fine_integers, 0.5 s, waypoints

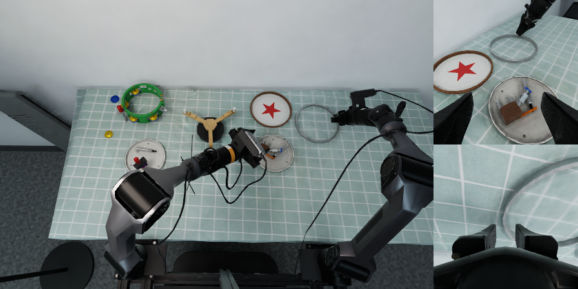R 508 -417 34, 50 10 -86, -19 98 0, 26. L 362 -85 110, 50 -77 -40, -84 -54 0, 75. Camera 36 50 851, 39 1 -92, 2 -100 0
50846,-41682,3381,-2487,26027,667,2609,36192,-8476,10990,19865,-10852,13011,7509

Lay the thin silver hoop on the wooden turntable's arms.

50981,-41966,1870,-2450,25973,533,2595,36192,-8475,10996,19866,-10854,13032,7460
